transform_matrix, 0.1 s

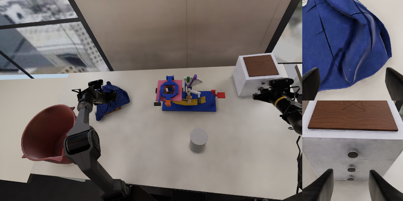R 489 -351 160, 84 3 -55, 6 -100 3, 39. L 450 445 136, 46 5 -88, 22 -98 6, 80. Camera -6 1 892, 50 22 -84, 12 -98 -18
right matrix: 0.546 0.058 0.836 0.489 0.054 -0.998 0.034 -0.351 0.836 0.026 -0.548 0.160; gripper: 0.039
left matrix: 0.859 0.215 0.464 0.450 0.216 -0.975 0.052 0.445 0.464 0.055 -0.884 0.136; gripper: 0.080

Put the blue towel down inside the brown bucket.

right matrix: 0.538 0.075 0.840 0.499 0.048 -0.997 0.058 -0.353 0.842 0.009 -0.540 0.160; gripper: 0.038
left matrix: 0.859 0.214 0.465 0.459 0.227 -0.973 0.029 0.448 0.459 0.081 -0.885 0.134
